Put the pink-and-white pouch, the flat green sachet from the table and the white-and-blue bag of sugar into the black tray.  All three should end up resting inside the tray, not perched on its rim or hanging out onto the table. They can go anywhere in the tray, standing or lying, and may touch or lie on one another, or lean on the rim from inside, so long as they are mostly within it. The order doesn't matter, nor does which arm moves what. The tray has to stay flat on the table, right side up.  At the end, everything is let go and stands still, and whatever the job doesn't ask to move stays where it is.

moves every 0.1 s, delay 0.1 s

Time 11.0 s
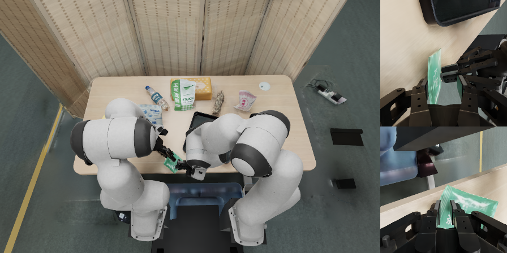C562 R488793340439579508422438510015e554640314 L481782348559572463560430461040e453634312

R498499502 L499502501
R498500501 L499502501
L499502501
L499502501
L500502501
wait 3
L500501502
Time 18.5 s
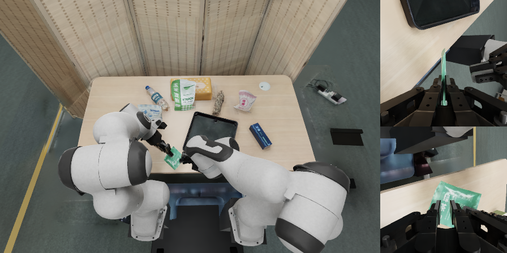C562 R495762339438579507422438509017e575632269 L481765349559572463561431461003e452631292

R526496527503492495540
R529495530502491496540
R529494529502489496540
R530493530502488496539
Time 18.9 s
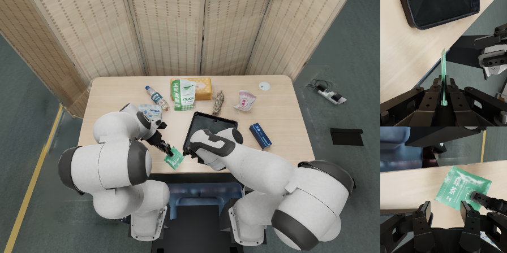C562 R503762348443582506418443499050e575632271 L481765349559572463561431461003e452631292

R523494523501490497530
R523495524501490497521
R524495524501488496513
R527495528502486495500
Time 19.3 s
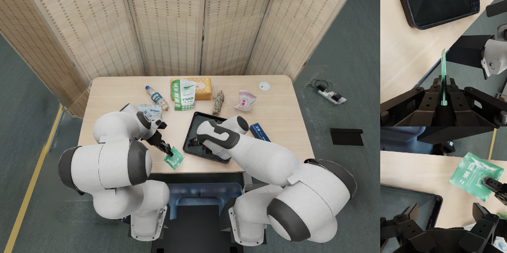C562 R512760357447585503415447490083e575632273 L481765349559572463561431461003e452631292

R522496523501488497500
R522496525501488497500
R523497526501487497500
R526496529502486496500
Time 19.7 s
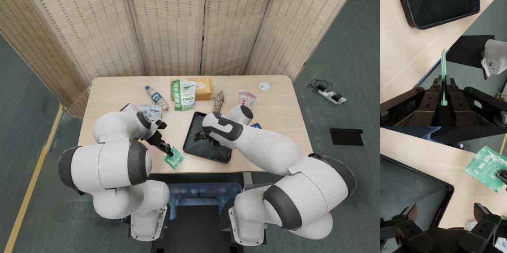C562 R520759366452588500414453480085e574631278 L481765349559572463561431461003e452631292

R521496524501488497500
R522496525501488497500
R522496526501487496500
R525495529502485496500
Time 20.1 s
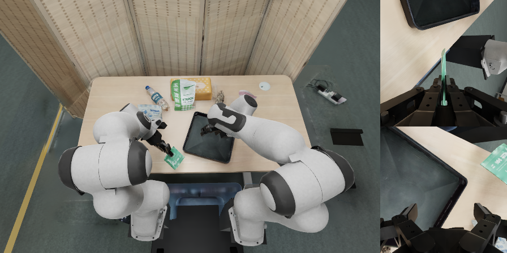C562 R529757375457590498415458469085e574631284 L481765349559572463561430461003e452631292

R520496524501488497500
R521496525501488497500 L510500502500499499497
R522496526501487496500 L521500505500498499497
R525494529501485496500 L529500508500497499497
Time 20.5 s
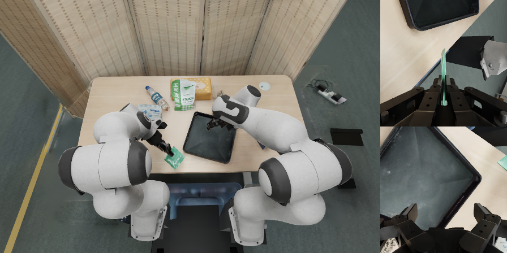C562 R537756384462592496416464459085e574631290 L483765349560571463560430462003e453631292

R519495524501487497500 L526501507
R520495526501487497500 L530502509499497501497
R521495527501487496500 L534503510499496501497
R524494530501485495500 L539503512499495501497
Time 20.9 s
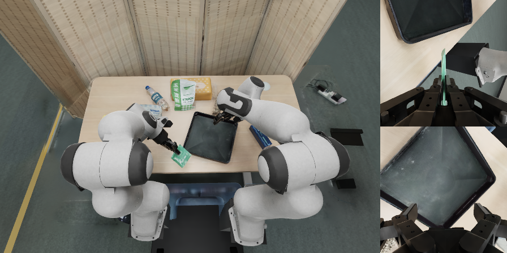C562 R546755393468594495420470449085e575632296 L491764351562570465560429464003e453631294

R518494525501488497500 L532503510499496501497
R519494527501487497500 L533503510499495501497
R520494528501486496500 L535503512499495501497
R524494531501485495500 L539503513499494501497
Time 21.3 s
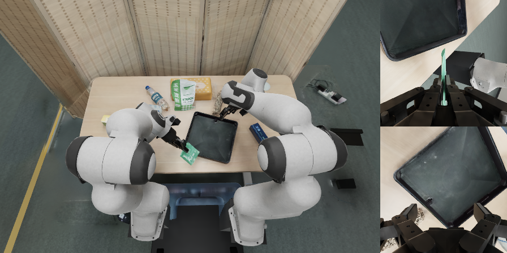C562 R554754402473596495424476440085e576633303 L502764355565569468561428467003e455631296

R518494526501488497500 L533503510499496501497
R519494527501488497500 L534503511499496501497
R520494528501487496500 L535503512499495501497
R523493532501485495500 L539503514499494501497
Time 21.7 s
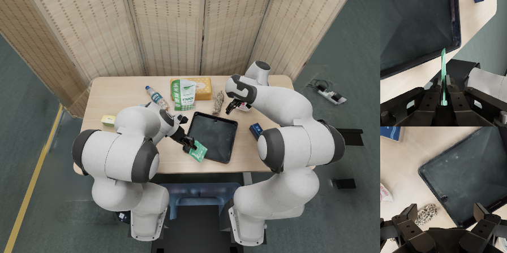C562 R563753411479598495430482431085e578635309 L513764358567568470561427471003e457632299

R516493526500487497500 L533503511499495501497
R517493528500487497500 L534504511499495501497
R519494530501487496500 L536504512499495501497
R523493533502485495500 L540504513499494501497
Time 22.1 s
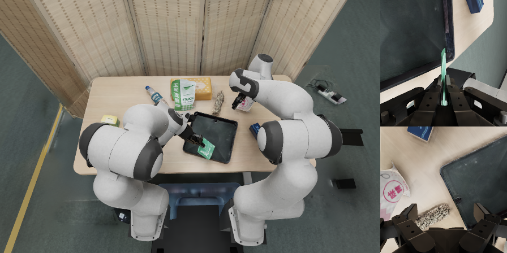C562 R571752420485599496437487423085e579637315 L524764361569567473562426474003e460632303

R517493528501488496500 L534504511500496501497
R517493528501487496500 L532512510500495501497
R518492530501487496500 L531519511499495500497
R519492532501486496500 L531525511499494500497
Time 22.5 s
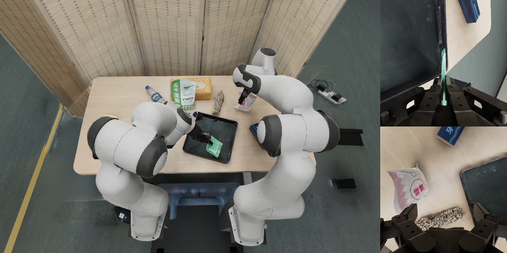C562 R580751429491600497445493417085e580640321 L534764365570567476563426478003e463634307

R516492529501488497500 L527524510499496500497
R513496526500489497500 L519527508
R509498522500490498500 L512527507
R505499518500491498500 L506527506
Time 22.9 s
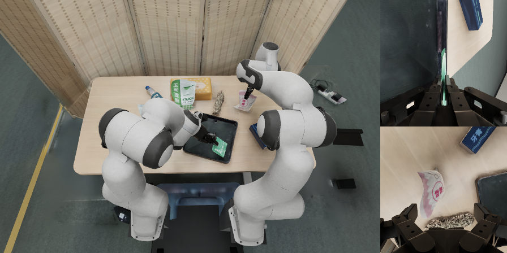C562 R587750437496600499453497412085e582642326 L542770367572566478564425482003e467636315

R502499515500492499500 L504524505
R500498513500493499500 L504520504
R498497511500494500500 L504516504
R498497510500495500500 L504513503
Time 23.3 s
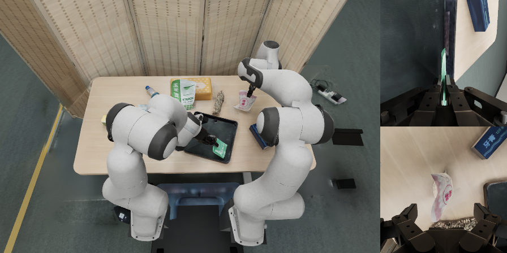C562 R591751441498600500458499409085e583645330 L543777367572566478564425483003e469639321

R497497509500495500500 L503512503
R497497509500495500500 L503512502
R496497508500495500500 L503512502502500500497
R495496506500496500500 L502509502
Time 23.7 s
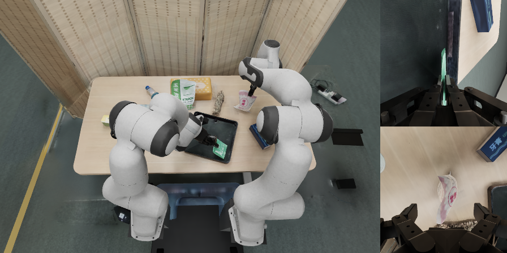C562 R593751444499600500460500408085e583646331 L543780368572566478564425483003e470641324

R493496505500497500500 L502506502
R491495503 L501503502
R490495502 L501502502
R490495502 L501501501
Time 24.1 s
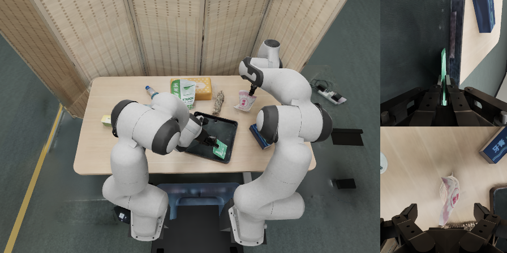C562 R594752445500600500461500408085e583647332 L544781368572566479564425484003e471642326

R490495502
R490495502
R491496500
R493497499
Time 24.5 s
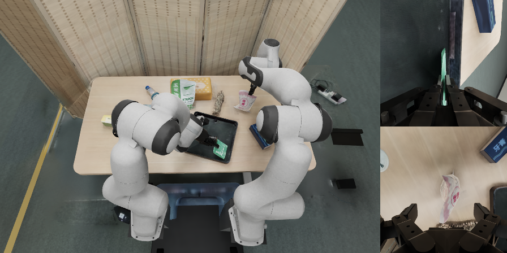C562 R593751445500600501463501407085e583647332 L544782368572567479564425482003e471642326

R496499499 L498500501
hold
hold
hold
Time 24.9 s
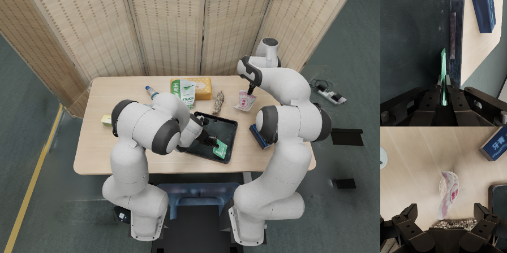C562 R591750445500600500463500407085e583647332 L544782368572567480564425482003e471642326

hold
hold
hold
L500500499500500500537
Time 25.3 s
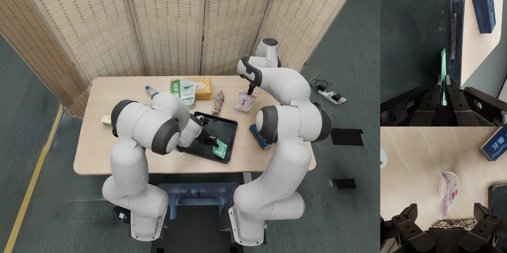C562 R591751445500600500463500407085e583647332 L544782368572567480564425482003e471642326

L500500499500500500537
L500500499500500500534
L500500500500500500524
L500500500500500500515
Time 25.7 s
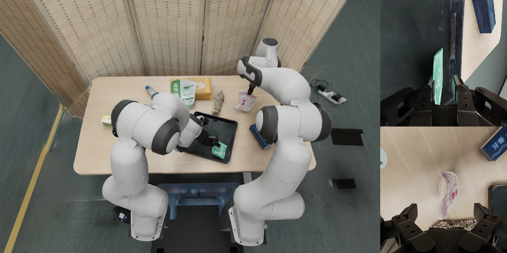C562 R591751445500600500463500407085e583647332 L544782368572567480564425482030e471642326

L500500500500500500506
hold
hold
hold
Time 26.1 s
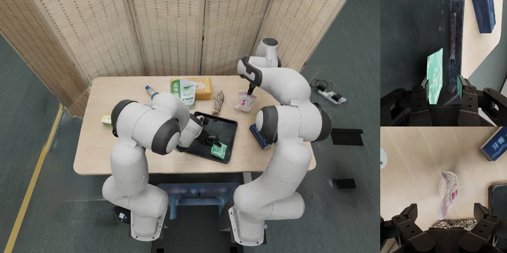C562 R591751445500600500463500407085e583647332 L544782368572567480564425482041e471642326

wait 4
L495495502
L490490504
L485484505
L482478505
L479466504
L476456502
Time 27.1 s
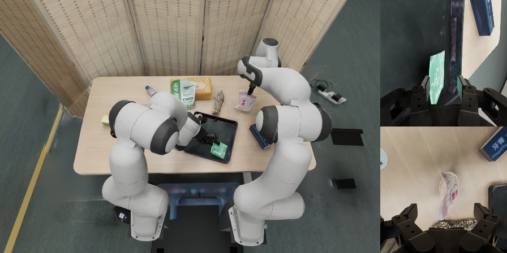C562 R591750445500600500463500407085e583647332 L541780371572566481564425481041e469641324

L480460499
L479456498500504502500
L479453497502508504500
L478451498503510505500
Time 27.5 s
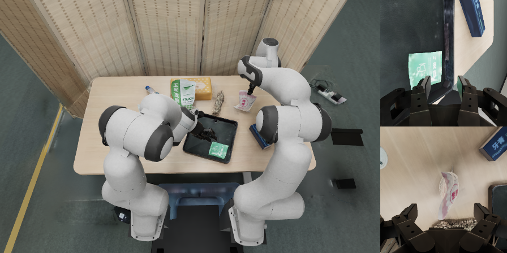C562 R591750445499600500463500407085e583646332 L537770373572567480563425478041e465637317

L478448500504512505500
L477447501504513506500
L478449502505513506500
L475451506505514507500
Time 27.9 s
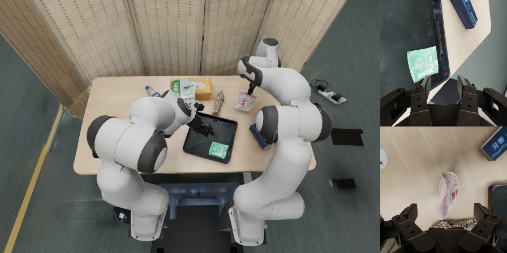C562 R591750445499600500463500407085e583646332 L531757374566571475562429466041e462633307

L472454509505514507500
L471458510505514507500
L465465514505514507500
L461472517505514507500
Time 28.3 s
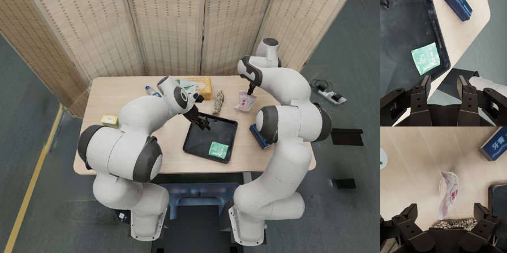C562 R591750445499600500463500407085e583646332 L524745378558576470559435452041e459632301

L459477518505514507500
L457485521505515506500
L455490522506516506500
L456495523505516506500
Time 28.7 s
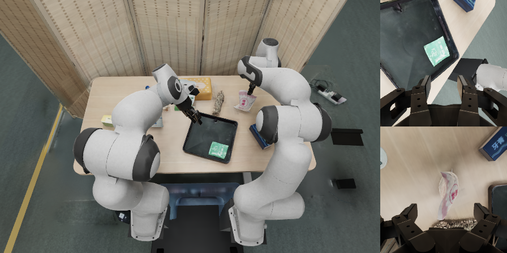C562 R591750445499600500463500407085e583646332 L513739383550581468555442440041e458632300

L456498524505517507500
L456500525505517507500
L457500525505516507500
L456499526505516507500
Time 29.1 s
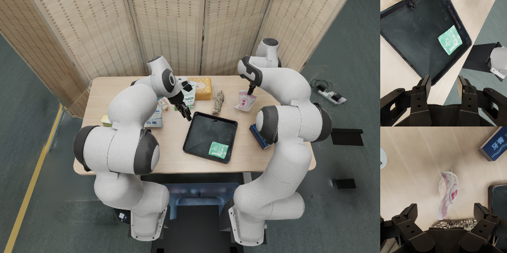C562 R591750445499600500463500407085e583646332 L500738389540586467548450428041e457632304

L454499527505517507500
L455498526505516506500
L455498527505516506500
L454498527505516507500
